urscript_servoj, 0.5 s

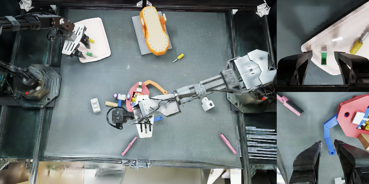R joints 17 29 -15 0 75 13, -152 -12 79, -1 -1 -100, 100 8 -1, 22. L joints 53 -7 51 -22 41 -94, 165 266 24, -9 -24 -97, 95 -31 -1, 45. Camera -284 22 937, 28 0 -96, 2 -100 1
servoj([0.3034, 0.5076, -0.2656, 0.0073, 1.3151, 0.2333]) # right
rq_move(173) # right
servoj([0.9253, -0.1247, 0.8971, -0.3811, 0.7142, -1.6395]) # left
rq_move(90) # left

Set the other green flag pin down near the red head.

rq_move(176) # right
servoj([0.9176, -0.1080, 0.9037, -0.3942, 0.6909, -1.6304]) # left
rq_move(89) # left
